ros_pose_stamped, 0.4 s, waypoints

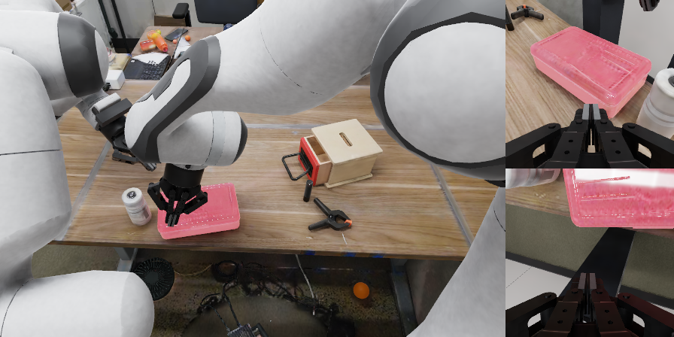R 290 193 139, -30 30 -91, 7 -94 -33, 1. L 483 300 100, -50 -68 -53, -81 59 0, 1. Camera -100 5 734, 67 2 -74, 3 -100 0
right_pose: {position: {x: 0.2898, y: 0.1931, z: 0.1390}, orientation: {x: -0.974, y: -0.061, z: 0.143, w: 0.163}}
right_gripper: {position: 0.0013}
left_pose: {position: {x: 0.4829, y: 0.3005, z: 0.0999}, orientation: {x: 0.397, y: -0.781, z: 0.217, w: 0.432}}
left_gripper: {position: 0.0012}

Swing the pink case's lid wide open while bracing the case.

right_pose: {position: {x: 0.2894, y: 0.2031, z: 0.1250}, orientation: {x: -0.971, y: -0.069, z: 0.146, w: 0.174}}
right_gripper: {position: 0.0003}
left_pose: {position: {x: 0.4843, y: 0.3002, z: 0.0977}, orientation: {x: 0.394, y: -0.780, z: 0.220, w: 0.434}}
left_gripper: {position: 0.0003}
